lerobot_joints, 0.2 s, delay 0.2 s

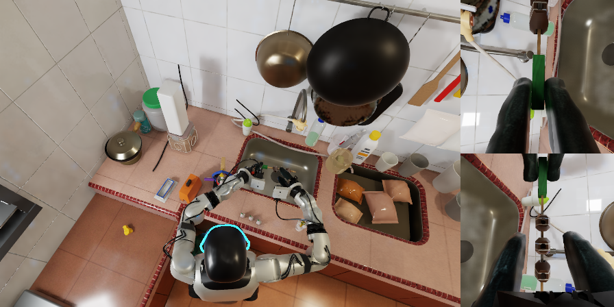R joints -21 -78 11 7 3 -20 25, 374 -238 212, 87 41 -28, 34 -6 94, 34. L joints -87 8 -66 38 1 10 -16, 420 -153 201, 64 -72 -28, -34 7 -94, 10. Camera -105 -2 1131, 54 -2 -84, -1 -100 2
{"right_j1.pos": -20.8, "right_j2.pos": -77.7, "right_j3.pos": 10.8, "right_j4.pos": 6.9, "right_j5.pos": 2.8, "right_j6.pos": -19.9, "right_j7.pos": 25.2, "right_grip.pos": 46, "left_j1.pos": -87.0, "left_j2.pos": 8.4, "left_j3.pos": -66.1, "left_j4.pos": 37.5, "left_j5.pos": 1.2, "left_j6.pos": 9.6, "left_j7.pos": -16.1, "left_grip.pos": 14}

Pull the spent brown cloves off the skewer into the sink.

{"right_j1.pos": -21.1, "right_j2.pos": -77.7, "right_j3.pos": 10.8, "right_j4.pos": 6.8, "right_j5.pos": 2.8, "right_j6.pos": -19.8, "right_j7.pos": 25.1, "right_grip.pos": 47, "left_j1.pos": -87.4, "left_j2.pos": 8.2, "left_j3.pos": -66.0, "left_j4.pos": 37.6, "left_j5.pos": 1.3, "left_j6.pos": 9.7, "left_j7.pos": -16.0, "left_grip.pos": 0}
